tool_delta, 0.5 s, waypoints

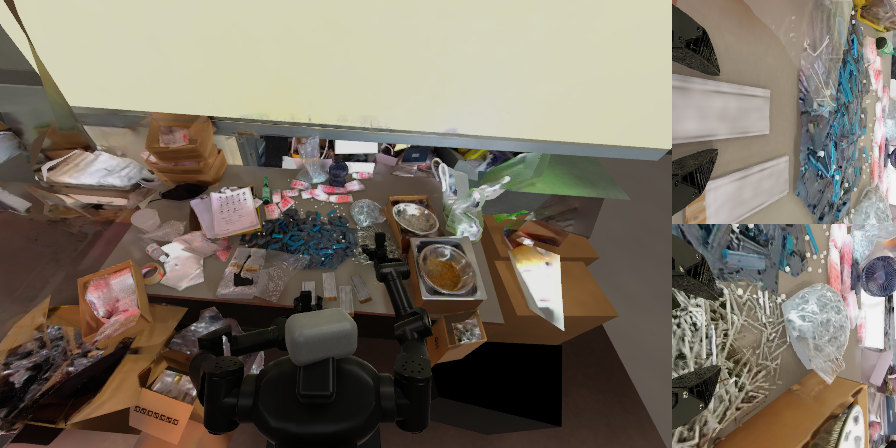R 222 1210 852, 0 59 81, 100 0 0, 69. L -105 1256 579, -4 58 82, 100 0 5, 77. Camera 1261, 2 77 64, 100 -2 0

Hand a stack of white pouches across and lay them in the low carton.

R500500500500500500501 L525501483500500500499
